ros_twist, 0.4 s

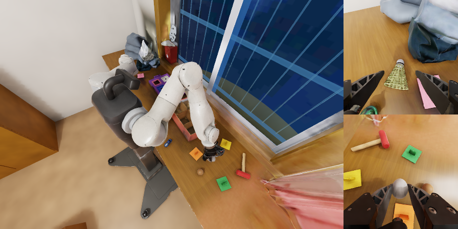R 242 -449 88, 3 -41 -91, -100 -5 0, 35. L 435 725 51, 38 46 -80, 76 -65 -1, 81. Camera -110 -435 913, 41 40 -82, 70 -71 0

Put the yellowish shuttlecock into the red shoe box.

right_twist: {linear: {x: 0.000, y: 0.000, z: 0.000}, angular: {x: 0.00, y: 0.00, z: 0.00}}
right_gripper: {position: 0.000}
left_twist: {linear: {x: -0.002, y: 0.000, z: -0.043}, angular: {x: -0.01, y: 0.00, z: 0.02}}
left_gripper: {position: 0.040}
